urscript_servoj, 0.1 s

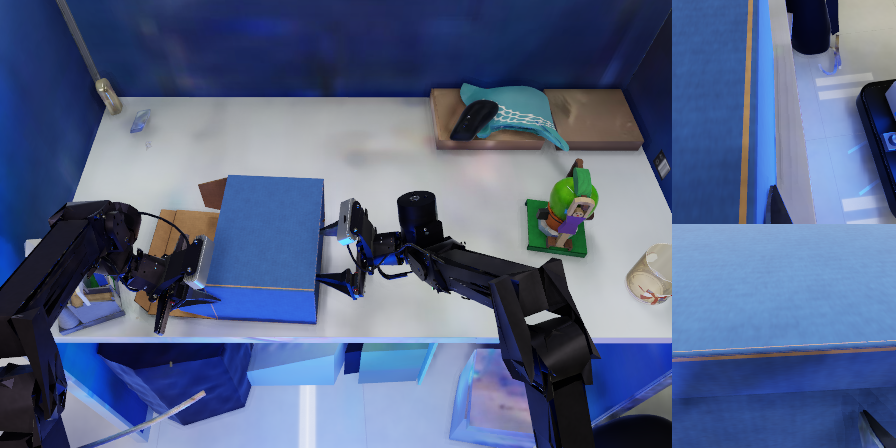R joints 18 133 86 18 -62 -28, 474 4 72, 13 96 -24, 99 -13 0, 87. L joints 0 123 98 -71 49 101, 392 174 87, -9 -77 -63, -99 11 0, 2. Camera -6 3 854, 57 -3 -82, -6 -100 0
servoj([0.3123, 2.3134, 1.4957, 0.3156, -1.0860, -0.4842]) # right
rq_move(2) # right
servoj([-0.0080, 2.1483, 1.7090, -1.2449, 0.8621, 1.7585]) # left
rq_move(248) # left

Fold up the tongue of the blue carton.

servoj([0.2341, 2.2883, 1.4227, 0.3407, -1.1276, -0.5103]) # right
rq_move(0) # right
servoj([-0.0108, 2.1517, 1.7065, -1.2475, 0.8877, 1.7663]) # left
rq_move(255) # left
